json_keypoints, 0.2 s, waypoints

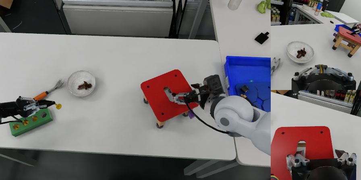R 570 -137 132, 58 32 -75, 48 -88 -1, 87. L 478 351 130, 43 -76 -48, -69 -62 37, 5. Camera 167 14 896, 45 3 -89, 7 -100 0
{"right": {"points": [500.7, -175.5, 222.0, 544.4, -89.9, 132.3, 595.8, -184.1, 131.7]}, "left": {"points": [426.8, 442.5, 187.6, 469.7, 343.0, 134.5, 486.9, 358.6, 125.2]}}

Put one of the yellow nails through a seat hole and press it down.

{"right": {"points": [491.8, -179.0, 251.8, 535.4, -93.6, 162.0, 586.5, -187.4, 161.1]}, "left": {"points": [428.9, 421.4, 189.0, 474.6, 318.4, 146.5, 487.6, 330.2, 136.7]}}
